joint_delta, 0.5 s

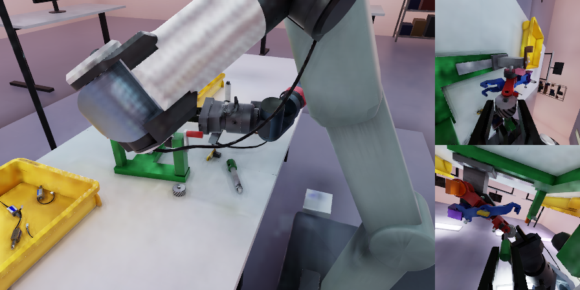R joints -12 -14 61 -91 -76 -57 4, 297 9 155, 98 20 0, -19 94 -26, 16. L joints -53 58 -50 -101 90 36 46, 374 42 165, 18 -74 -65, 9 -64 76, 36. Camera -87 676 538, 33 -77 -54, -92 -39 -1

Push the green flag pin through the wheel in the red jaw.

R500500500500500500500484 L497493496505493498495464
